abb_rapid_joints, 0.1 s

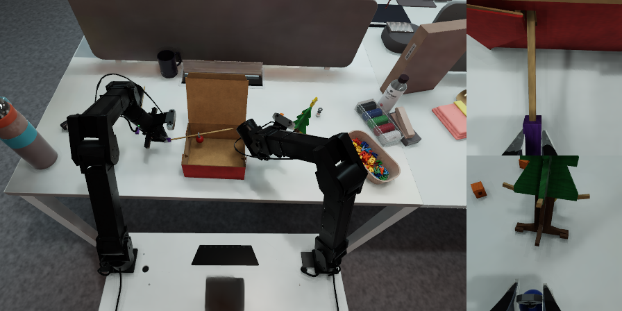R joints 36 108 68 -32 51 65, 391 -187 72, 60 -51 -62, -63 -77 3, 18. L joints 1 121 98 -66 30 93, 407 223 57, -1 -49 -87, -100 1 0, 11. Camera -182 -1 871, 54 -2 -84, 0 -100 3
T_ROB_R: MoveAbsJ [35.6,108.0,68.2,-31.6,50.8,64.8], vmax, fine, tool0;
T_ROB_R: g_MoveTo 17.6;
T_ROB_L: MoveAbsJ [1.3,121.4,98.3,-66.3,29.9,92.6], vmax, fine, tool0;
T_ROB_L: g_MoveTo 11.0;

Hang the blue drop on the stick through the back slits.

T_ROB_R: MoveAbsJ [36.6,103.0,61.3,-18.4,50.6,48.5], vmax, fine, tool0;
T_ROB_R: g_MoveTo 11.5;
T_ROB_L: MoveAbsJ [1.3,121.6,98.1,-66.2,30.2,92.8], vmax, fine, tool0;
T_ROB_L: g_MoveTo 0.0;
